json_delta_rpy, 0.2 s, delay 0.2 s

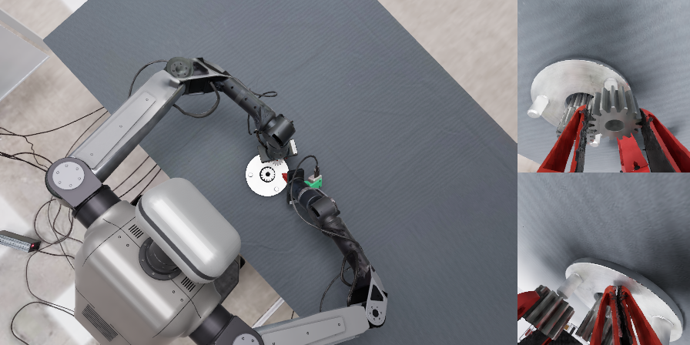R 354 -68 24, 3 57 -82, -59 -65 -48, 0. L 377 -14 60, -11 -17 -98, 85 -52 -1, 42. Camera 267 -36 1303, 3 3 -100, 71 -70 1

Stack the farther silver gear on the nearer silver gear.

{"right": {"position": {"x": 0.6, "y": -2.7, "z": 7.9}, "rotation": {"roll": 0.1, "pitch": -0.2, "yaw": 0.0}}, "left": {"position": {"x": -6.0, "y": -3.5, "z": 8.7}, "grip": 0.29}}
